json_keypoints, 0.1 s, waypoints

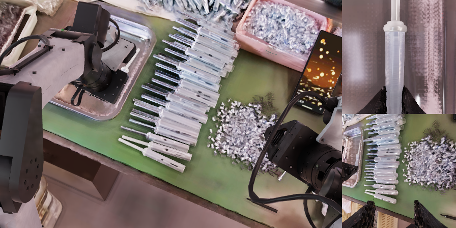R 354 -83 200, 44 55 -71, 10 -82 -57, 40. L 385 262 18, 25 -4 -97, -4 -100 3, 15. Camera 74 -32 813, 36 18 -91, 44 -90 0
{"right": {"points": [301.4, -148.8, 285.7, 351.0, -58.5, 217.3, 357.2, -107.3, 183.4]}, "left": {"points": [355.7, 266.2, 133.9, 384.8, 244.4, 18.3, 386.1, 279.1, 17.3]}}

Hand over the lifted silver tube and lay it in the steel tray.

{"right": {"points": [300.1, -148.4, 276.1, 344.7, -57.0, 205.6, 349.8, -105.9, 171.1]}, "left": {"points": [358.9, 266.7, 118.3, 382.5, 254.1, 0.8, 383.0, 274.1, 0.5]}}
